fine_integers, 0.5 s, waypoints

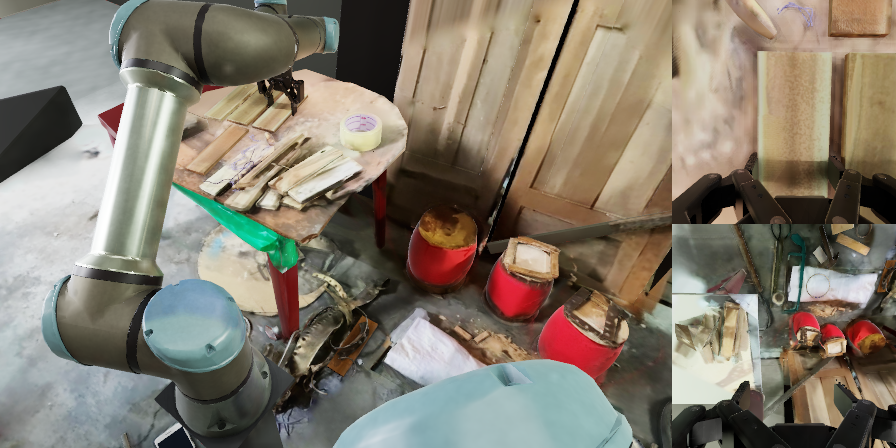R 376 -378 963, 49 1 -87, 0 100 1, 88. L 681 788 555, 0 0 -100, -21 98 0, 72. Camera -123 2 1243, 55 41 -73, 59 -81 0
37609,-37769,96324,9,26328,105,8759,68129,78772,55502,3367,-31210,33,7153

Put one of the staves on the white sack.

37609,-37770,96328,9,26327,104,8760,66464,74110,60971,3271,-31195,-40,3135
